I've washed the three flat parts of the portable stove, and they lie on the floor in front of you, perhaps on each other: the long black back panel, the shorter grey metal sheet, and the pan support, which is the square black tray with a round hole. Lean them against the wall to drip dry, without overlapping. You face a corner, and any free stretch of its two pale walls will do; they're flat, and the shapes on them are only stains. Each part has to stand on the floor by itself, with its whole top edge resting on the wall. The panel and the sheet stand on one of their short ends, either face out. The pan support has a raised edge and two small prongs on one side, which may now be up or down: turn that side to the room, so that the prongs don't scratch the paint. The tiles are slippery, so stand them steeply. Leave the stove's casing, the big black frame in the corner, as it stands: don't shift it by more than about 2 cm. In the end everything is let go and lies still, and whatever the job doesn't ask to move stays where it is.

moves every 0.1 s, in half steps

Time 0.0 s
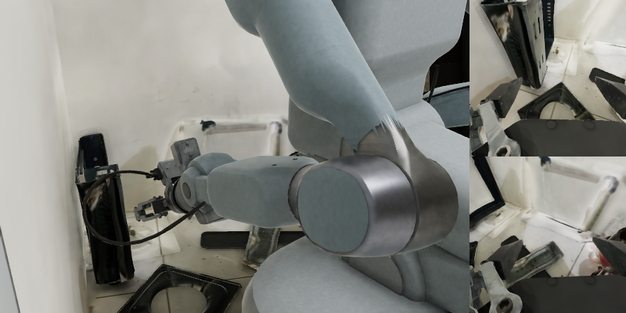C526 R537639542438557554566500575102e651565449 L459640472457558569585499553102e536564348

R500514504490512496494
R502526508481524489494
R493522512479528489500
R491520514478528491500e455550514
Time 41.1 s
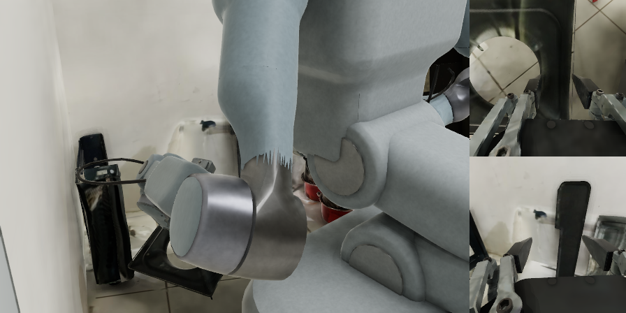C526 R511629557442522579580497560077e639582503 L494662466530581550588497453045e503572349

R497476480498478496500 L511456519518508491490
R495474480500478496500 L511454519519506489490
R493472474498470496500 L521442523525508485490
R497476482500478498500 L511456517518508491490
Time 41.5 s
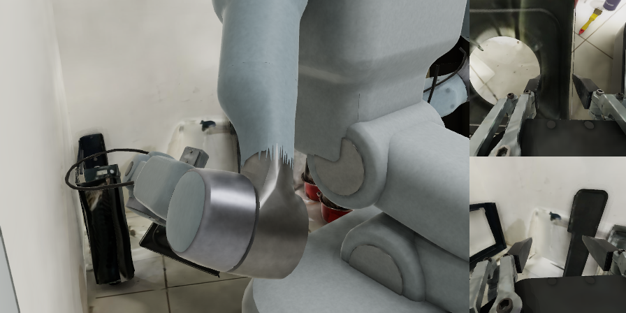C526 R510624553430524568569496572077e646573510 L497652470539571559585497448045e503570348

R497472482500478498500e527458525 L513456513519508489490
R493470474498470498500 L519442521525508483490
R499474486500478498500 L511458515517506489490
R495472484500478498500 L513458511517506489490
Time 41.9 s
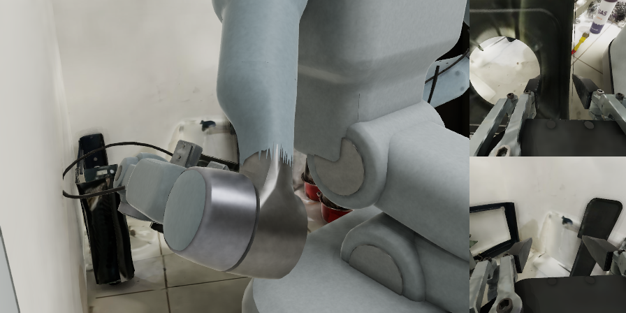C526 R509619548419526553554495584077e652562518 L501641474549556567582498442045e502570347

R493468476498472496500 L519440517525506483490
R495470488502480498500 L513458511519504487490
R493470484502478498500 L516458509517504487490
R493470476498472498500 L521442513523506481490
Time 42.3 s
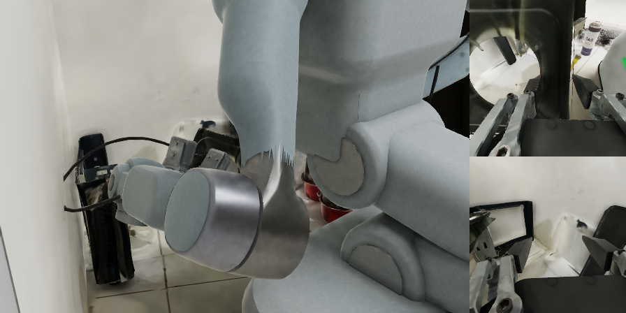C526 R508614543412529537537495593077e655552525 L506630476557539572579498438045e503570348

R495468490500478498500 L515454511519504485490
R493470486502478498500 L516456507517502485490
R493468478500472498500 L524440507523504481490
R495472488500478498500 L518456505519504487490e490498500
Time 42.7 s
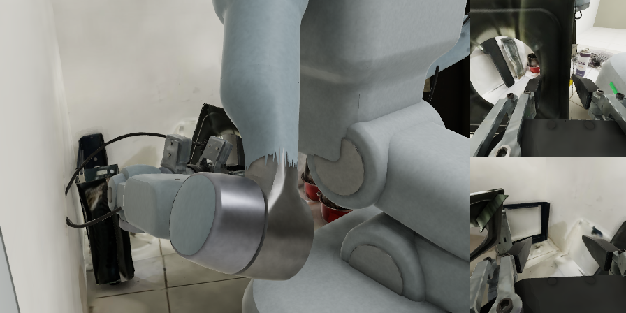C526 R506608538407531520520495598077e656541531 L510619478563521575577498436045e504571349

R495470490502478498500 L520456503517502485490e484496497
R493468480500472498500 L526442501521504479490
R495472488502480498500 L524456499517504483490
R495472488502480498500 L522456503517504485490
